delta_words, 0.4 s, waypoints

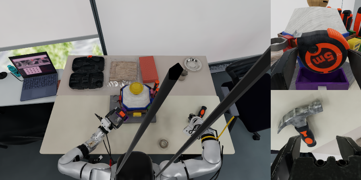R 365 906 312, 26 84 48, -71 -17 68, 53. L -86 811 307, 67 -16 72, 74 2 -68, 63. Camera 981, 0 87 49, 100 0 0

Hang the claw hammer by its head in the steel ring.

R right 26 down 17 near 5 ccw 5 tipright 8 close 1 L right 0 tipnear 1 close 41
